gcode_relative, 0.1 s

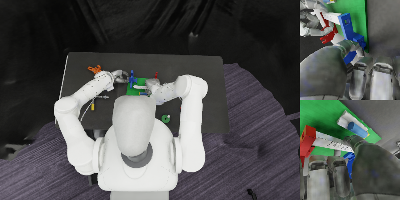R 457 -41 26, 6 26 -96, -99 10 -3, 17, tips -36 -86 194, -35 -110 193, -17 -77 100, 3 -78 93, 23 -84 83. L 523 83 29, -18 -71 -68, 89 17 -41, 0, tips -37 90 189, -37 96 189, -20 75 101, 1 77 96, 18 80 85. Camera -9 -42 1240, 30 -2 -95, -2 -100 1

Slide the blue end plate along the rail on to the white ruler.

T1 G91 G1 X0.0 Y0.0 Z0.0 A0.0 B0.0 C0.0 S0.0
T2 G91 G1 X-0.2 Y-1.7 Z0.3
